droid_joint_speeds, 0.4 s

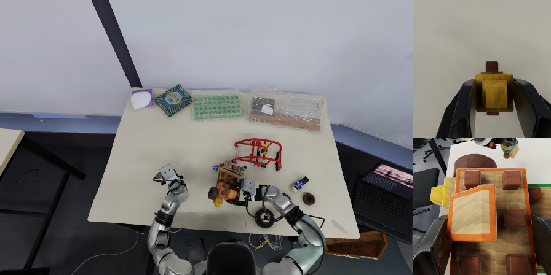R joints -63 -61 63 3 72 8 47, 294 -20 141, 9 94 -33, 98 -15 -16, 63. L joints -41 40 -15 1 -77 32 70, 391 255 93, 70 46 -54, 57 -82 3, 31. Camera 71 60 1021, 48 2 -88, 4 -100 0

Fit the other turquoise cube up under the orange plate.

[0.12, 0.12, -0.17, -0.20, 0.62, 0.13, -0.81, 0.38, 0.48, 0.14, -0.45, -0.19, 1.17, -0.84, -0.51, 0.79]
